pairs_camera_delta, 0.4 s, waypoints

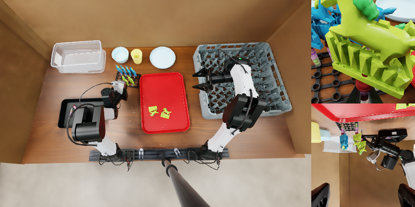R 210 -121 764, -89 7 44, -10 93 -35, 67. L -189 -113 904, 35 -70 62, 93 35 -12, 10. Camera 895, 0 -31 -95

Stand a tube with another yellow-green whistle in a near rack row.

R: position x=+0 y=+0 z=+0 rotation rx=+0.1 ry=+0.0 rz=-0.1 grip=+1 | L: position x=+1 y=-7 z=+13 rotation rx=+0.4 ry=+0.6 rz=+1.5 grip=-6
